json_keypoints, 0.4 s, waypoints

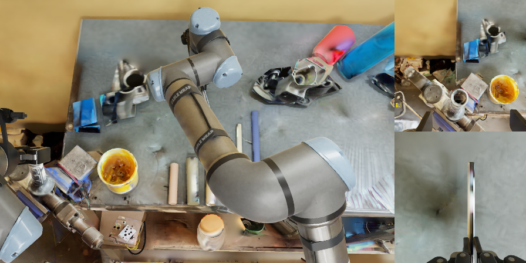R 740 -56 79, -1 0 -100, 26 -97 0, 8. L 377 317 421, 48 2 -88, 2 -100 -1, 88. Camera -7 -52 1349, 43 1 -90, 2 -100 0
{"right": {"points": [740.9, -55.8, 198.9, 736.7, -42.2, 78.9, 743.9, -69.1, 78.8]}, "left": {"points": [319.5, 314.9, 526.4, 378.5, 263.3, 420.8, 376.4, 370.9, 421.9]}}

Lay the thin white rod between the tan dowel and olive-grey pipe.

{"right": {"points": [590.8, -99.3, 209.1, 590.0, -88.9, 89.1, 592.0, -108.8, 89.1]}}
